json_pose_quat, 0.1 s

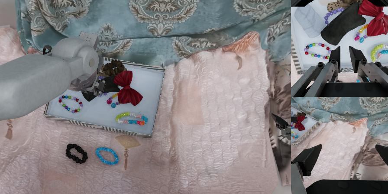R 413 -326 260, 77 22 -59, 28 -96 1, 98. L 590 151 89, 18 -5 -98, -39 -92 -3, 20. Camera 120 58 1055, 41 -5 -91, -13 -99 0
{"right": {"position": [0.413, -0.326, 0.260], "rotation": [0.061, -0.883, -0.128, -0.448], "gripper": 0.098}, "left": {"position": [0.590, 0.151, 0.089], "rotation": [0.005, 0.976, -0.200, 0.091], "gripper": 0.020}}

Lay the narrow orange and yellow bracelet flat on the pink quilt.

{"left": {"position": [0.590, 0.133, 0.091], "rotation": [-0.002, 0.947, -0.307, 0.097]}}
